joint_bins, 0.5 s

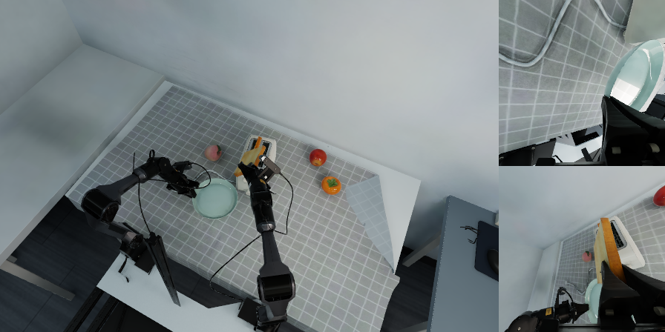R joints 35 87 -80 0 26 49, 386 -23 303, 70 50 -50, 6 -75 -66, 13. L joints -5 80 -51 -30 57 -10, 257 178 124, 12 -43 -90, 26 -86 44, 4. Camera -205 -317 1367, 47 24 -85, 46 -89 0

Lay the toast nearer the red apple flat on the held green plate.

148 120 167 146 90 155 28 128 128 128 128 128 128 0
